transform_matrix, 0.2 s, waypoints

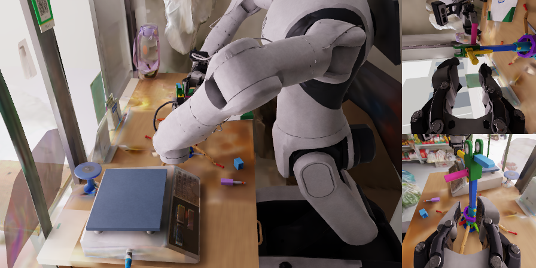R 365 -101 216, 18 98 -9, 98 -18 0, 26. L 369 77 265, 2 -99 -17, -5 17 -98, 31. Camera 245 1013 825, 6 -81 -58, -100 -7 0
right matrix: 0.017 0.983 0.184 0.365 0.087 -0.185 0.979 -0.101 0.996 -0.001 -0.089 0.216; gripper: 0.026
left matrix: -0.999 -0.050 0.015 0.369 -0.023 0.168 -0.986 0.077 0.047 -0.985 -0.169 0.265; gripper: 0.031

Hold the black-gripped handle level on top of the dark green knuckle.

right matrix: 0.007 0.983 0.182 0.365 0.093 -0.182 0.979 -0.101 0.996 0.010 -0.093 0.216; gripper: 0.027
left matrix: -0.999 -0.050 0.018 0.369 -0.026 0.164 -0.986 0.086 0.046 -0.985 -0.165 0.267
